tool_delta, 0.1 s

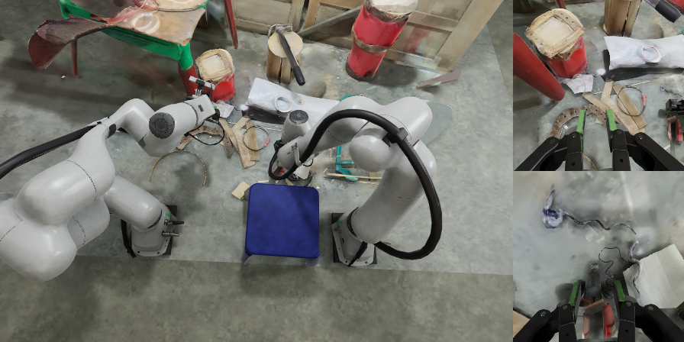R 158 1256 527, -2 100 -5, 85 -1 -53, 47. L -154 947 598, 24 74 63, 94 0 -35, 30. Camera 1274, 2 94 35, 100 -2 0

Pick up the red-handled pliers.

R503495504501500500501 L500500500500500500499
